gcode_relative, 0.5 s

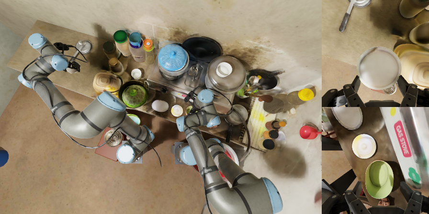R 306 -244 124, 0 1 -100, 76 -64 -1, 87. L 533 585 243, 1 0 -100, 1 -100 0, 85. Camera 73 -14 1192, 23 0 -97, 2 -100 0

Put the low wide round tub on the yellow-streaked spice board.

T1 G91 G1 X-38.7 Y-29.6 Z-28.9 A0.0 B0.0 C0.0 S87.6
T2 G91 G1 X0.0 Y0.0 Z0.0 A0.0 B0.0 C0.0 S74.9
